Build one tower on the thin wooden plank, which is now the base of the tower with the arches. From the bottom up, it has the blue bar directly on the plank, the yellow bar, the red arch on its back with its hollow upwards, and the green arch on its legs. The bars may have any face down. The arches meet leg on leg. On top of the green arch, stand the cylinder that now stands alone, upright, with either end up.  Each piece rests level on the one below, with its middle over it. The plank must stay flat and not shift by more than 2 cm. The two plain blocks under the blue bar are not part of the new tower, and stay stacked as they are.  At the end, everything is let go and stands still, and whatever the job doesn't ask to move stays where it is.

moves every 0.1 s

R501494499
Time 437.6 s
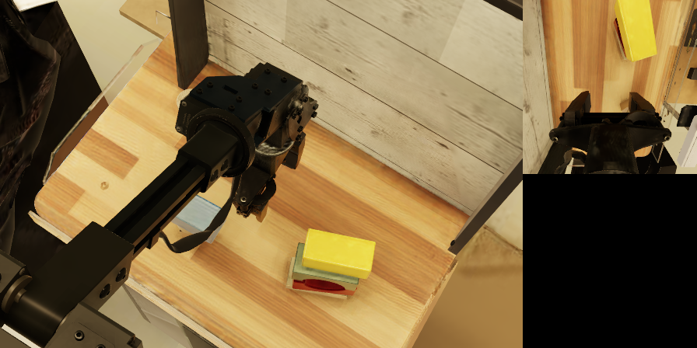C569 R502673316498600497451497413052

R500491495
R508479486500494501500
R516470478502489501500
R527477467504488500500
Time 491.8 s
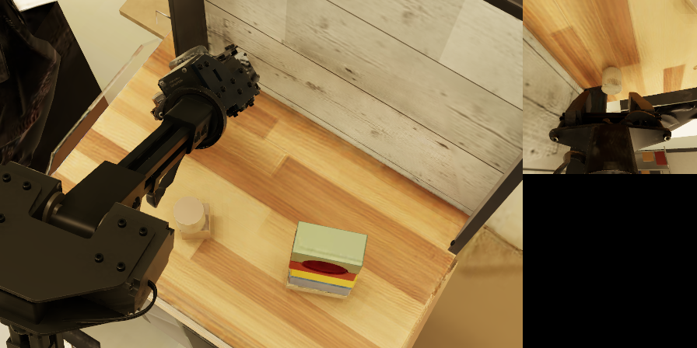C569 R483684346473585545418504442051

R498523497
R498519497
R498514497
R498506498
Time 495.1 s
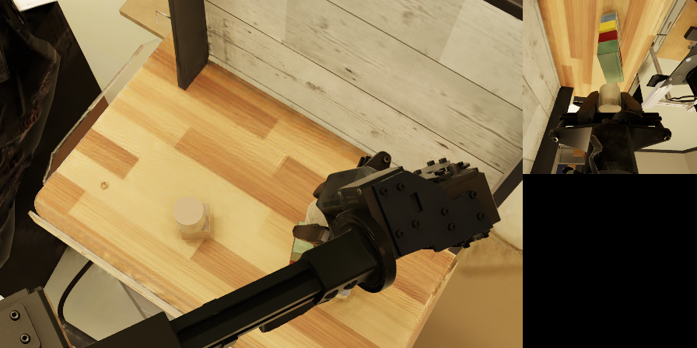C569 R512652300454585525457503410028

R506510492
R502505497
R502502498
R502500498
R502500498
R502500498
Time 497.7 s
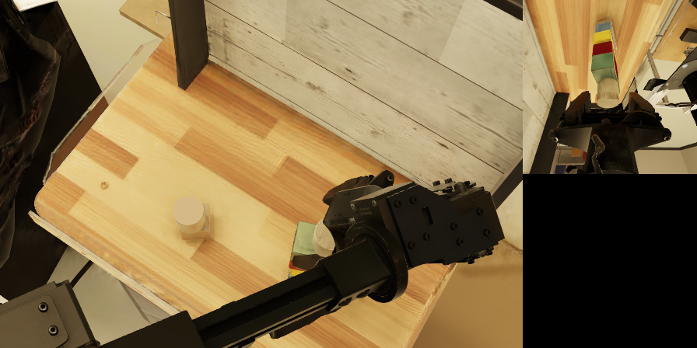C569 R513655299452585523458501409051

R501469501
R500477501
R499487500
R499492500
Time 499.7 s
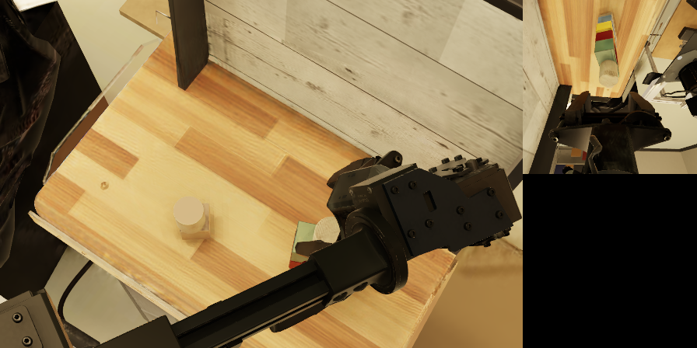C569 R513647299453585524458502409051

done
